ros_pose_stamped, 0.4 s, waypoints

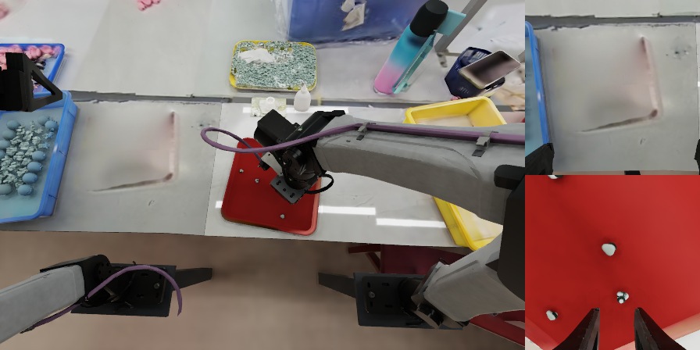R 224 -64 43, 1 1 -100, 74 -68 0, 23. L 273 361 315, 47 3 -88, 1 -100 -2, 90. Camera 54 -5 577, 36 3 -93, 3 -100 -1
right_pose: {position: {x: 0.2240, y: -0.0641, z: 0.0427}, orientation: {x: -0.915, y: -0.402, z: -0.008, w: 0.004}}
right_gripper: {position: 0.0226}
left_pose: {position: {x: 0.2727, y: 0.3608, z: 0.3147}, orientation: {x: -0.970, y: -0.001, z: -0.244, w: 0.013}}
left_gripper: {position: 0.0896}

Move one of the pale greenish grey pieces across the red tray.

right_pose: {position: {x: 0.2230, y: -0.0708, z: 0.0385}, orientation: {x: -0.917, y: -0.399, z: 0.002, w: 0.000}}
right_gripper: {position: 0.0224}
